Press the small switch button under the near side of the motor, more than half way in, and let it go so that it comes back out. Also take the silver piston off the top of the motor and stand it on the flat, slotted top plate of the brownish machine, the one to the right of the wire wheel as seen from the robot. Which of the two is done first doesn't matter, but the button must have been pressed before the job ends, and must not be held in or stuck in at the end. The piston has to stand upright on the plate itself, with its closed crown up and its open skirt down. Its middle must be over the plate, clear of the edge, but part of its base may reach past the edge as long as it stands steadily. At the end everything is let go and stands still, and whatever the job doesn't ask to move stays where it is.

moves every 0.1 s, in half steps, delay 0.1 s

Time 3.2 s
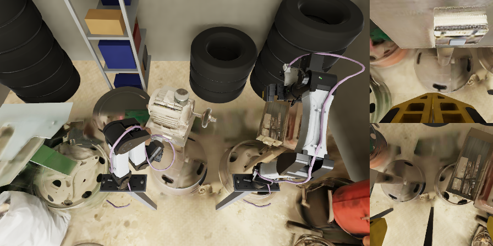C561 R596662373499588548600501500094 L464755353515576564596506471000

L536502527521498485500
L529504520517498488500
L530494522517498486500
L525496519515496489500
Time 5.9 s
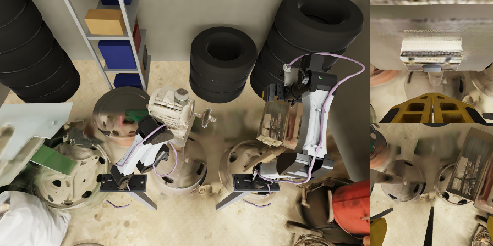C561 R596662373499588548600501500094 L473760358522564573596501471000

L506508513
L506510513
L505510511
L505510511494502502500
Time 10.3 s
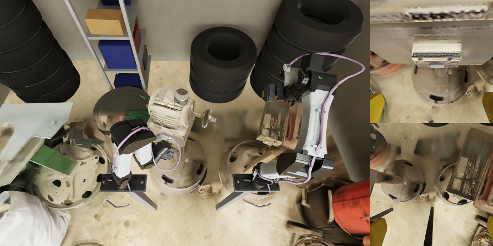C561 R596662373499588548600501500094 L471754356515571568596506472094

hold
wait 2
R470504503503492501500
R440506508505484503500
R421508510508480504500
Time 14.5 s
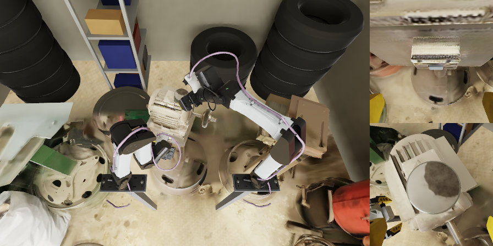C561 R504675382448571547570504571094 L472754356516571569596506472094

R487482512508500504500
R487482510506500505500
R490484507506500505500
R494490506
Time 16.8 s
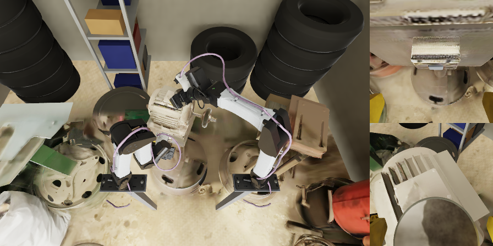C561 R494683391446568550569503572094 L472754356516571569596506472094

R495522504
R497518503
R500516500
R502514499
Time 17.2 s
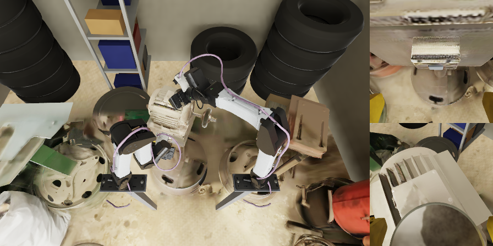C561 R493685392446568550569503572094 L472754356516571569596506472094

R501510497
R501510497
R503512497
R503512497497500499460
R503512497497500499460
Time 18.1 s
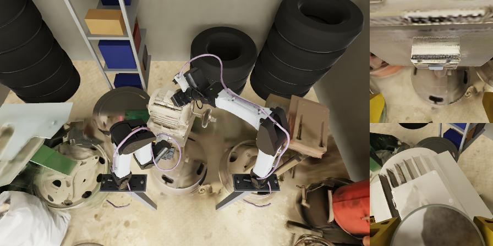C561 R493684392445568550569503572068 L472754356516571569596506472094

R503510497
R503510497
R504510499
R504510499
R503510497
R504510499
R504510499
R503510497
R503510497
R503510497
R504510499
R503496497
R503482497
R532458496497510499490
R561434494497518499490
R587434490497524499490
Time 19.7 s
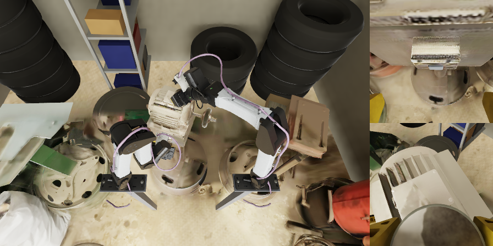C561 R494685391447569549570503571068 L472754356516571569596506472094

R610432491500530500490
R606428496508530506490
R601428500514530510490
R591428503517530514490
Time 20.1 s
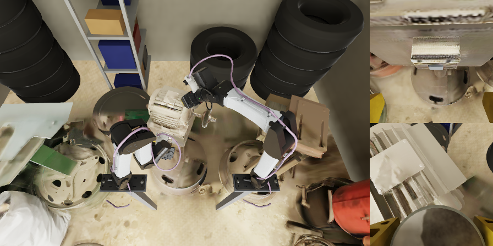C561 R510687389459577549579503561068 L472754356516571569596506472094

R580422507519526515490
R576416510522526518490
R577416512525526519490
R574422510526526517490
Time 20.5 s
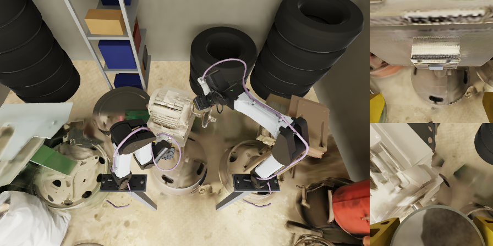C561 R525689387468579552586502551068 L472754356516571569596506472094

R575428512526528517490
R574430515528528516490
R568432517528526516490
R571432520530526516490
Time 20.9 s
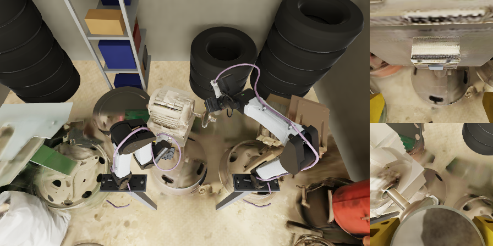C561 R537691385475580554592501540068 L472754356516571569596506472094

R570432522533526517490
R568434523532524515490
R570436524532526515490
R571436526531526513490
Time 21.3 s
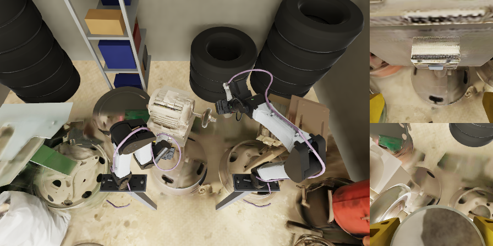C561 R552695384484581557596501527068 L472754356516571569596506472094

R567438525533524513490
R568438525533524511490
R570440524533524511490
R567440527535522510490
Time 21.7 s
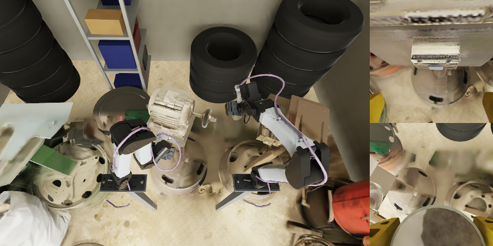C561 R563698383491581558599501515068 L472754356516571569596506472094

R569442527534522508490
R567444527533520506490
R563442528533518506490
R568442529535516504490
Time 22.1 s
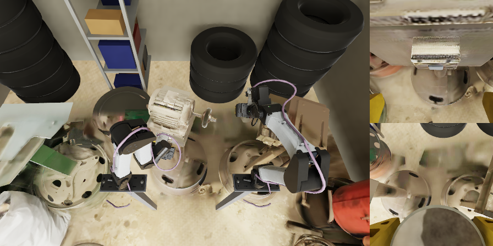C561 R577702382500581558600501500068 L472754356516571569596506472094

R570444529534516502490
R566444530534516502490
R568444531534516500490
R573446532535516499490
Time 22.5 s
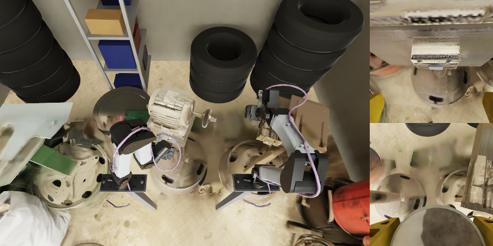C561 R591706380508582557599501485068 L472754356516571569596506472094

R571444534535514498490
R574448536534514496490
R576448537532514494490
R575452538532514494490
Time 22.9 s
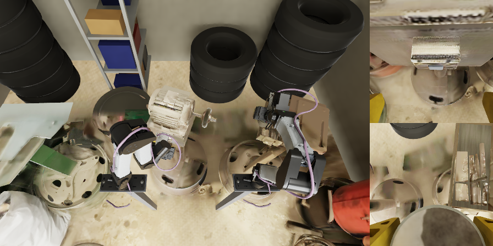C561 R603708379515581557596501473068 L472754356516571569596506472094

R580458536529516493490
R582460535529516491490
R581458538528514489490
R585456538528516489490
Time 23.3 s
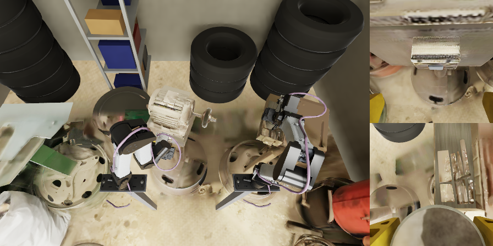C561 R616713378522582554592501461068 L472754356516571569596506472094

R588456540529516487490
R588454540529514487490
R592452540529516485490
R597452541529516485490
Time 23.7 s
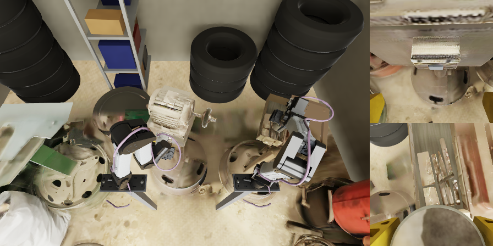C561 R626717377527582550587501451068 L472754356516571569596506472094

R595448544528516483490
R604444545529516480490
R610436550531518478490
R613430553530518476490
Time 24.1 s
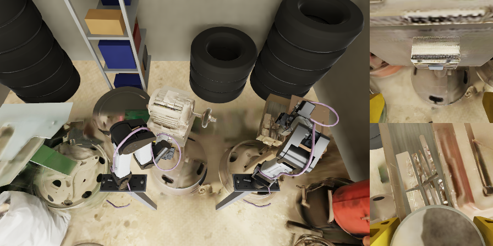C561 R638724374532584545580501441068 L472754356516571569596506472094

R617432552530518476490
R620434549528520477490
R619436545526520475490
R622438542526522475490
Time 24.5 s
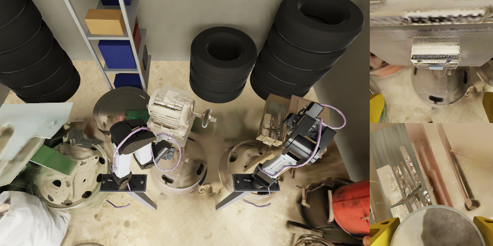C561 R648726375536583542575501434068 L472754356516571569596506472094

R626440540525524473490
R623438539525524473490
R625446539523520474490
R625450537523516474490
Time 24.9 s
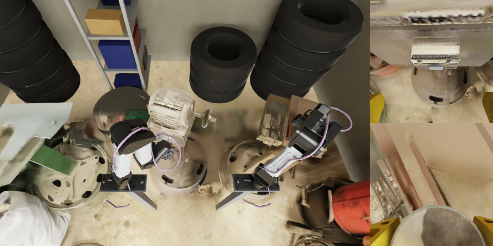C561 R660731375541583537568500426068 L472754356516571569596506472094

R621452538523514474490
R609460535523508474490
R596462539523504474490
R588460542523500474490
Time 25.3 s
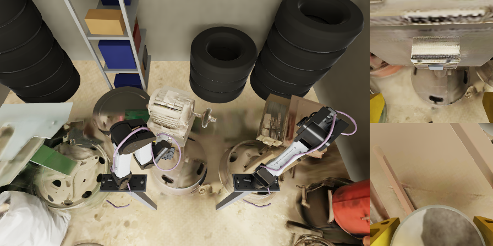C561 R672738373544583534561500421068 L472754356516571569596506472094

R581454544523498472490
R500500500500500500490
R500500500
R490496495
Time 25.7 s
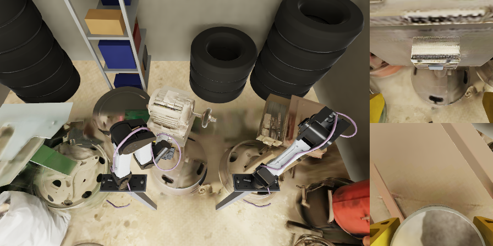C561 R674739374545582535561500421068 L472754356516571569596506472094

R493496492
R492496494499500503528
R492496494499500503528
R492496494499500503524
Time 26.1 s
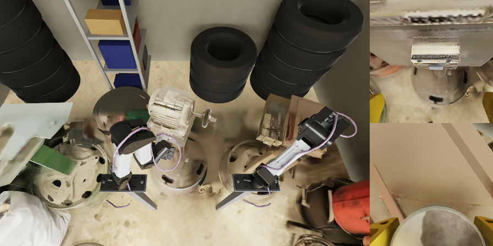C561 R673740373544583534561500421081 L472754356516571569596506472094

R508480506
R519470515508500491500
R520470517507500489500
R520470517507500489500
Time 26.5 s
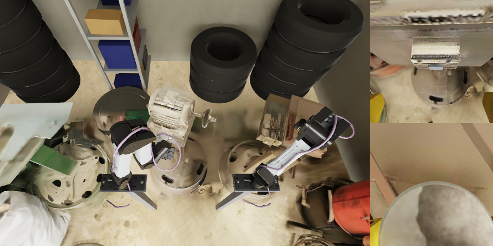C561 R670743371541586531561500421094 L472754356516571569596506472094

R509442510508500491500
R502414499508500491500
R484382488506500492500
R468372477
R468420477
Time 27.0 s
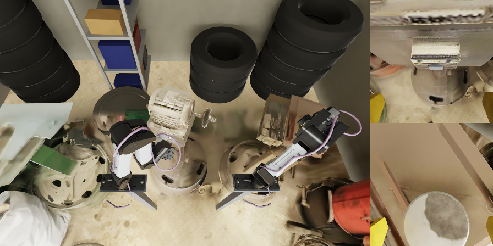C561 R671725371547580537561500421094 L472754356516571569596506472094

R474472479494500508500
R483514484491500511500
R483526486491500511500
R489520493494500508500
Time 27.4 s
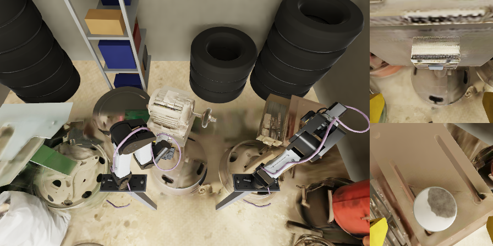C561 R669719369547580536561500421094 L472754356516571569596506472094

R492518496495500506500
R495516497
R497514499
R497512499
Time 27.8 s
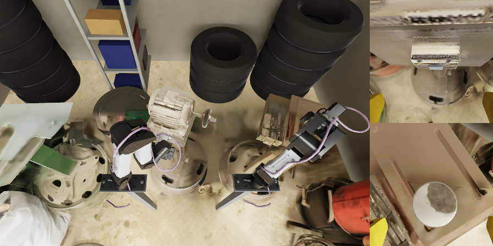C561 R668720369545582535561500421094 L472754356516571569596506472094

R499506498
hold
hold
hold
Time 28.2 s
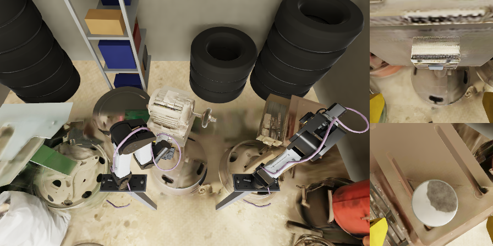C561 R667721369545583534561500421094 L472754356516571569596506472094

hold
hold
hold
hold
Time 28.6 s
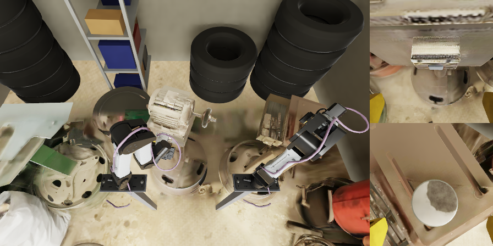C561 R667721369545583534561500421094 L472754356516571569596506472094

hold
hold
hold
hold
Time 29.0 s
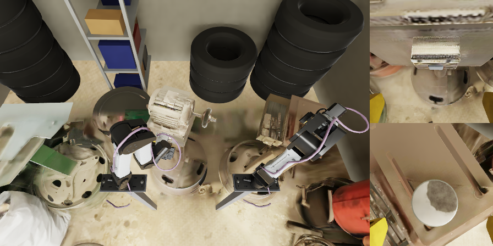C561 R667721369545583534561500421094 L472754356516571569596506472094

hold
hold
hold
hold
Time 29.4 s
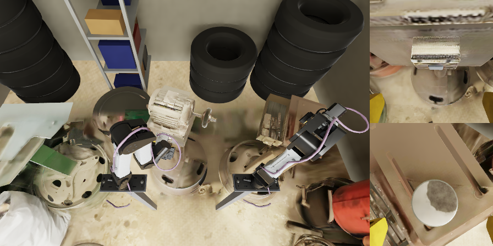C561 R667721369545583534561500421094 L472754356516571569596506472094

done
